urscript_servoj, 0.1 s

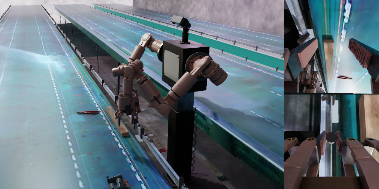R joints -45 104 62 -73 36 87 -35, 318 86 35, 0 49 -87, 100 -1 0, 19. L joints -134 -94 100 -102 -35 130 -141, 432 253 110, 0 -26 -97, 100 -1 0, 63. Camera 856 1674 819, -32 -88 -34, -94 35 0
servoj([-0.7784, 1.8192, 1.0900, -1.2714, 0.6286, 1.5267, -0.6193]) # right
rq_move(194) # right
servoj([-2.3389, -1.6464, 1.7520, -1.7780, -0.6074, 2.2610, -2.4534]) # left
rq_move(58) # left

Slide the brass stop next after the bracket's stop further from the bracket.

servoj([-0.7680, 1.8149, 1.0966, -1.2888, 0.6362, 1.5487, -0.6007]) # right
rq_move(255) # right
rq_move(55) # left
